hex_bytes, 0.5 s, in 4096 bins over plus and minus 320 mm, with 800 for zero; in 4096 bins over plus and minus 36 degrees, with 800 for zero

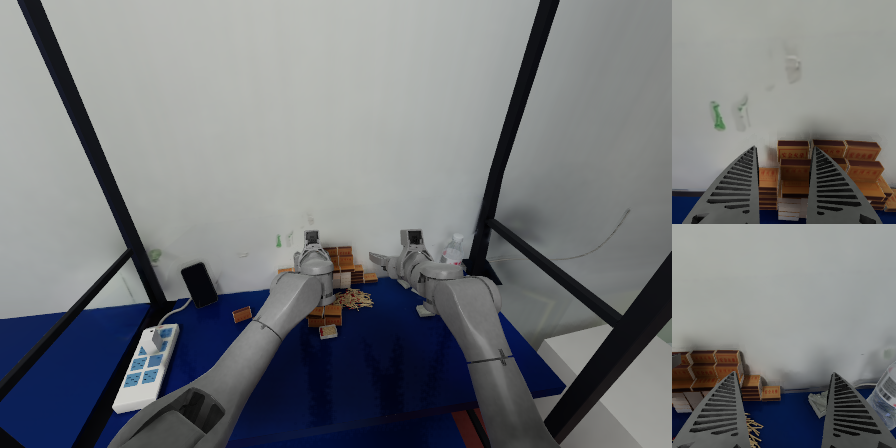R 174 491 677, -7 44 90, 100 0 8, 119. L -81 526 728, -14 44 89, 99 0 15, 71. Base. Camera 685, 0 49 87, 100 -1 0

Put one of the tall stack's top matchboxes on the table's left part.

80080080080080080001E7E58108217ED7EF810640800800800
